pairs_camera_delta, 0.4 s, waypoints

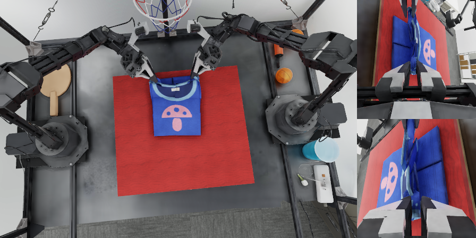R 52 -157 825, -56 71 44, -6 -56 82, 10. L -85 -145 811, 70 56 44, 6 56 -83, 11. Camera 938, 0 -18 -98

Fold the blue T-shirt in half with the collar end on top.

R: position x=-5 y=-6 z=-4 rotation rx=-1.1 ry=-2.0 rz=+0.5 grip=-10 | L: position x=+4 y=-3 z=+1 rotation rx=-1.4 ry=+1.7 rz=+0.2 grip=-11
